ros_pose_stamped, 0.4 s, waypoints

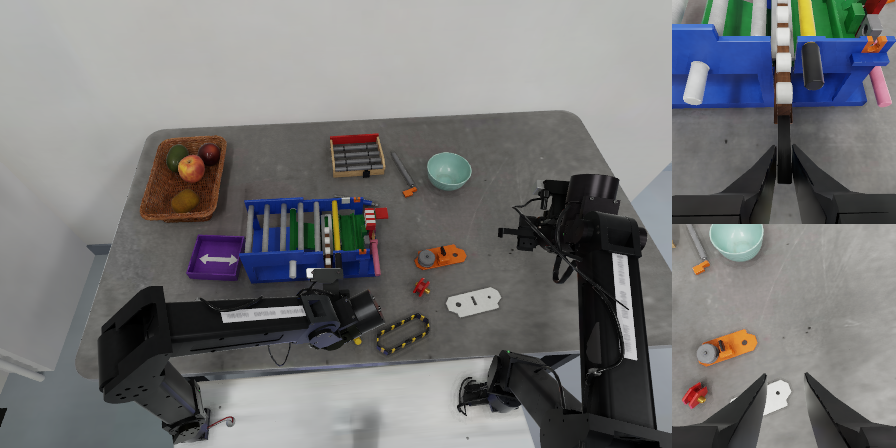R 237 -375 233, 54 -11 -83, -20 -98 0, 29. L 207 20 103, 69 -3 -73, -4 -100 0, 10. Camera -134 23 865, 57 -4 -82, -8 -100 -1
right_pose: {position: {x: 0.2370, y: -0.3748, z: 0.2329}, orientation: {x: 0.952, y: -0.098, z: 0.287, w: 0.029}}
right_gripper: {position: 0.0286}
left_pose: {position: {x: 0.2072, y: 0.0197, z: 0.1030}, orientation: {x: 0.929, y: -0.018, z: 0.370, w: 0.007}}
left_gripper: {position: 0.0099}

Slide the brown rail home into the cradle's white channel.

right_pose: {position: {x: 0.2371, y: -0.3747, z: 0.2327}, orientation: {x: 0.952, y: -0.098, z: 0.287, w: 0.029}}
right_gripper: {position: 0.0281}
left_pose: {position: {x: 0.2223, y: 0.0209, z: 0.1072}, orientation: {x: 0.923, y: -0.003, z: 0.385, w: 0.002}}
left_gripper: {position: 0.0000}
